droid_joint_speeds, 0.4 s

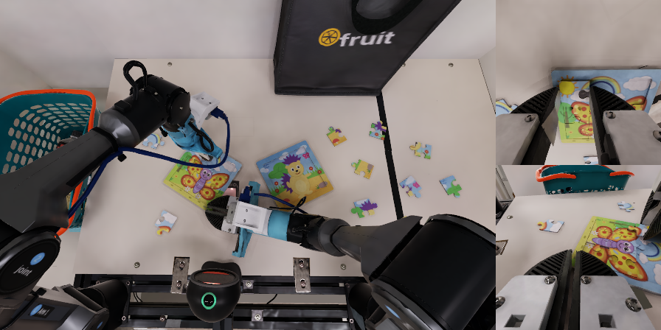R joints 41 113 -24 -37 -62 4, 194 63 21, 20 90 -38, 98 -21 1, 4. L joints -29 114 -83 0 63 5, 344 109 21, 2 -1 -100, -52 -86 0, 39. Camera 143 -26 585, 28 1 -96, 1 -100 -1

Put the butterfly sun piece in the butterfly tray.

[0.00, 0.00, 0.00, 0.00, 0.00, 0.00, 0.96, 0.00, 0.01, 0.00, -0.01, 0.01, 0.00, 0.45]
